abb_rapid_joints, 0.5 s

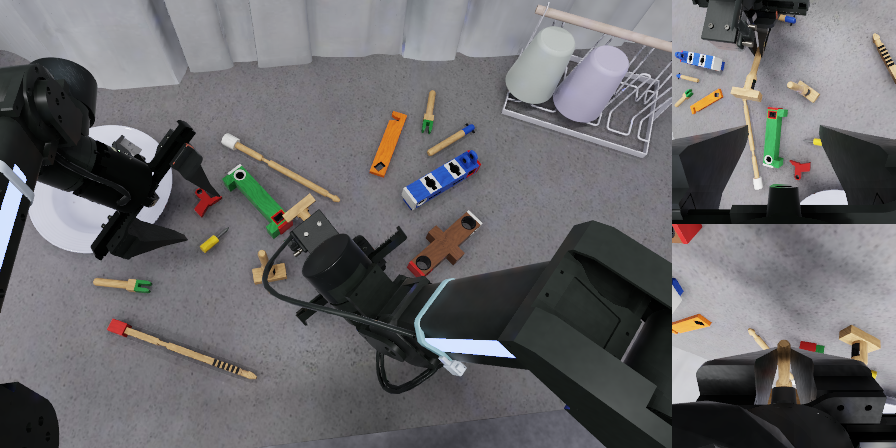R joints 35 117 47 19 20 3, 374 -67 78, 65 4 -76, -34 91 -23, 12. L joints -6 133 124 -80 32 -35, 433 94 204, -12 -51 -85, -47 78 -40, 65. Camera 157 6 756, 36 -11 -92, -29 -96 1
T_ROB_R: MoveAbsJ [34.7,117.3,46.7,18.6,20.3,2.5], vmax, fine, tool0;
T_ROB_R: g_MoveTo 11.7;
T_ROB_L: MoveAbsJ [-6.2,133.3,123.7,-79.6,31.6,-34.8], vmax, fine, tool0;
T_ROB_L: g_MoveTo 65.4;

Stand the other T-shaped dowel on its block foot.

T_ROB_R: MoveAbsJ [41.9,116.2,42.5,39.6,26.6,-14.2], vmax, fine, tool0;
T_ROB_R: g_MoveTo 0.0;
T_ROB_L: g_MoveTo 66.2;
